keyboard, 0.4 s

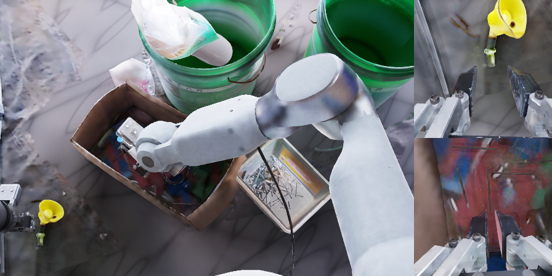R -151 1129 307, -21 97 15, 61 1 80, 10. L -421 1085 138, 0 100 0, 100 0 3, 33. Camera 1188, 0 95 32, 100 0 0

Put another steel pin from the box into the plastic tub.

R> a1 f2 w1 L> x1
